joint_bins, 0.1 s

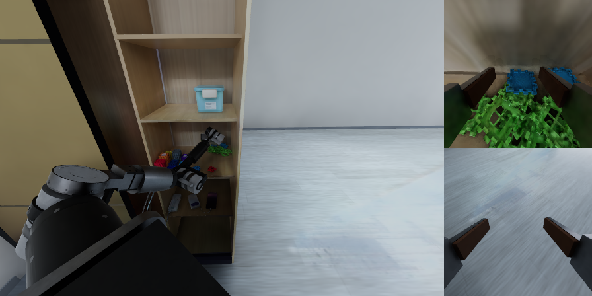R joints 111 -76 -85 -78 17 52 -8, 703 -486 -210, 75 -1 -66, -2 -100 0, 74. L joints -142 -79 88 -52 21 60 -37, 896 793 50, 61 48 -63, 65 -76 4, 58. Torso joints 494. Base. Head 40 29. Camera 113 35 584, 67 57 -48, 64 -77 -1

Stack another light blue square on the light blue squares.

128 128 128 128 128 128 128 255 124 128 129 136 127 128 128 203 128 128 128 128 128 128
